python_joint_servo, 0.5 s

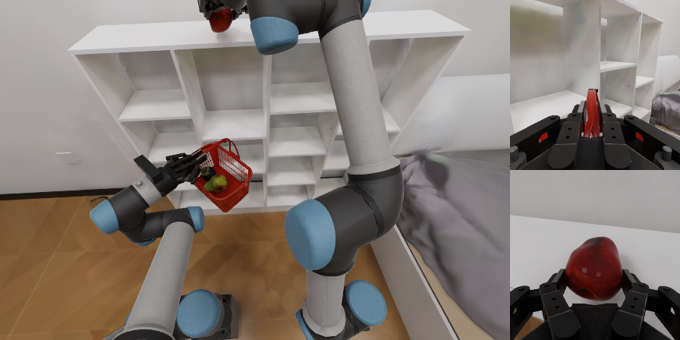R joints -160 -70 25 -102 -86 7, 598 126 1089, 75 35 -56, 33 -93 -14, 62. L joints -174 -109 136 -204 -141 3, 376 229 785, 70 -71 -4, -71 -70 0, 15. Camera -63 66 1252, 63 -1 -78, -5 -100 -3
right.servo_j([-2.796, -1.213, 0.437, -1.772, -1.492, 0.116])
right.gripper.move(0.062)
left.servo_j([-3.036, -1.904, 2.378, -3.557, -2.461, 0.049])
left.gripper.move(0.015)

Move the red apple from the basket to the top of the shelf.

right.servo_j([-2.787, -1.171, 0.406, -1.778, -1.499, 0.128])
right.gripper.move(0.028)
left.gripper.move(0.000)
